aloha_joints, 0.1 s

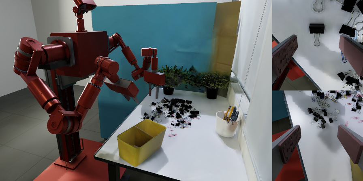R joints 147 -76 -115 -106 68 105 -9, 350 -100 168, 22 61 -76, 94 -35 -1, 56. L joints -125 -91 138 -108 -33 129 -125, 378 229 74, 0 -1 -100, 86 -51 1, 61. Camera 667 -928 544, -32 88 -34, 94 34 0
[-2.190, -1.588, 2.410, -1.893, -0.581, 2.246, -2.175, 0.65, 2.568, -1.320, -2.011, -1.855, 1.179, 1.838, -0.149, 0.59]

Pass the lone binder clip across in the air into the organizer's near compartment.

[-2.200, -1.566, 2.428, -1.892, -0.608, 2.230, -2.193, 0.64, 2.530, -1.399, -2.056, -1.757, 1.147, 1.716, -0.290, 0.51]
